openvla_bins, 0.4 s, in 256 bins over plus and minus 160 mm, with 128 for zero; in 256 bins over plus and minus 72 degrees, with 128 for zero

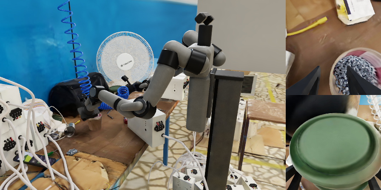R -176 -19 1727, -86 27 43, 33 -32 88, 90. L -312 132 1288, -27 55 79, 83 -28 47, 39. Camera 633, 0 -94 -34

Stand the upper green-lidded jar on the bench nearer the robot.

128 128 129 128 128 128 255 128 128 128 128 128 128 114
